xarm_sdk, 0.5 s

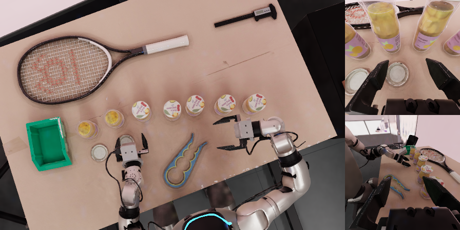R 260 -136 208, 15 94 -31, 99 -17 -1, 70. L 350 139 52, 86 -14 -49, -15 -99 1, 78. Camera 250 20 1392, 10 -3 -99, -32 -95 0
right.set_servo_cartesian([259.8, -135.8, 208.3, -177.9, -72.2, 78.4])
right.set_gripper_position(732)
left.set_servo_cartesian([350.3, 139.2, 52.2, 178.6, -60.8, -7.7])
left.set_gripper_position(816)

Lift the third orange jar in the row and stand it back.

right.set_servo_cartesian([259.8, -135.7, 208.3, -177.7, -72.2, 78.3])
right.set_gripper_position(741)
left.set_servo_cartesian([370.4, 77.4, 60.5, 179.2, -85.5, -6.1])
left.set_gripper_position(827)
